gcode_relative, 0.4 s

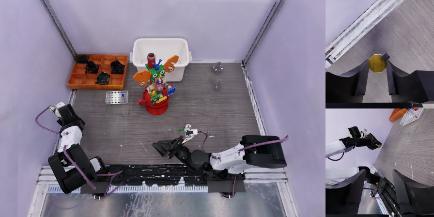R 103 21 171, 67 74 5, 44 -35 -83, 58. L 240 472 65, 47 54 -70, 76 -65 0, 35. Camera -171 7 968, 49 -1 -87, -1 -100 0

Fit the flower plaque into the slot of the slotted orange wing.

T1 G91 G1 X0.0 Y0.0 Z0.0 A0.0 B0.0 C0.0 S58.0
T2 G91 G1 X-0.9 Y0.9 Z0.0 A0.0 B0.0 C0.0 S19.9
